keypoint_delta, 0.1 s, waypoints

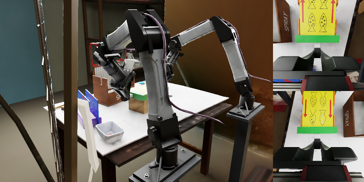R 124 326 1125, -51 61 -61, -76 1 65, 22. L -48 322 932, 44 75 49, 75 -1 -66, 22. Camera 427, 0 31 95, 100 1 0

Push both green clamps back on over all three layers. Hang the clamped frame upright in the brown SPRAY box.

R500497500487499510509498491 L499500502489501508511500488
